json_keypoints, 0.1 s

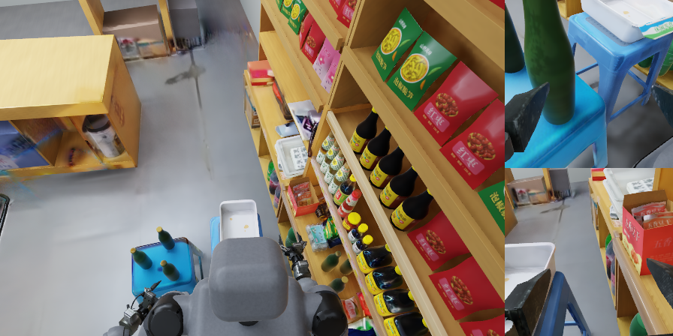R 424 -212 185, 95 15 -27, 15 -99 0, 88. L 199 367 133, 76 -48 -44, -51 -86 5, 88. Camera -122 7 1573, 56 -3 -82, -3 -100 2
{"right": {"points": [309.3, -229.2, 217.3, 415.3, -158.2, 184.8, 431.8, -265.1, 185.2]}, "left": {"points": [107.4, 424.3, 185.1, 171.4, 320.6, 135.3, 226.6, 413.5, 130.2]}}

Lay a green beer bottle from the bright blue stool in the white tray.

{"left": {"points": [111.9, 456.6, 172.7, 172.4, 351.4, 121.6, 231.1, 442.3, 118.7]}}
